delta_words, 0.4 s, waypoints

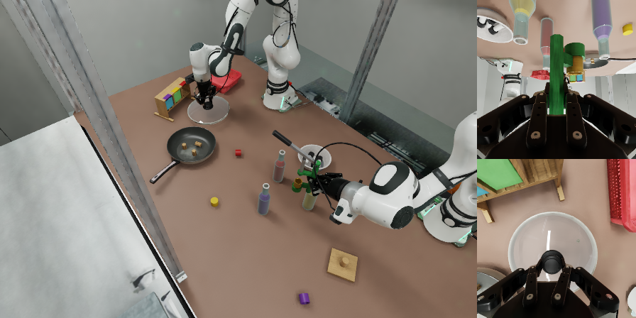R -177 1015 1280, 6 100 2, 72 -5 70, 48. L 269 816 608, -43 51 74, -86 0 -50, 21. Camera 1100, 0 76 65, 100 0 0

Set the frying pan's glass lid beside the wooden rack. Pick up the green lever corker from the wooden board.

R left 9 down 19 tipnear 1 ccw 1 tipleft 3 close 41 L left 29 up 47 away 144 ccw 5 tipright 1 close 21
